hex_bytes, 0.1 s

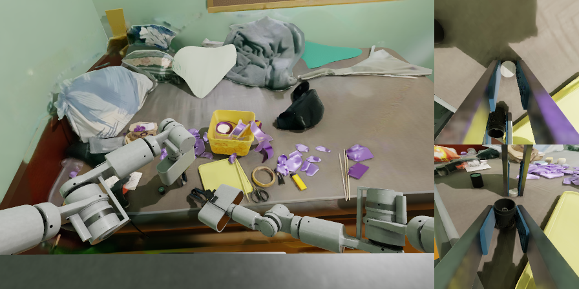R -102 745 378, -76 37 54, 58 0 81, 23. L -159 751 438, -1 100 0, 57 1 82, 18. Base. Camera 765, -2 76 65, 100 2 0

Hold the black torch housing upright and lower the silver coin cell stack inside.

800800800800800800CB9800800800800800800DA7800800800
